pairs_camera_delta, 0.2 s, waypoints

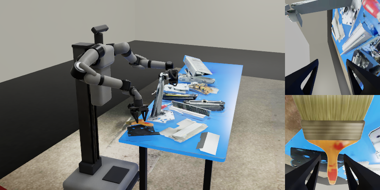R -10 157 1829, 15 98 10, 84 -18 52, 51. L 240 -98 2164, 11 57 -82, 5 82 57, 63. Base. Camera 830, 0 -94 -34

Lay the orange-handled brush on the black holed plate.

R: position x=+1 y=+5 z=+1 grip=-3 | L: position x=+0 y=+0 z=+0 grip=-1 | base forward=+0 left=+0 turn_left=+0.0
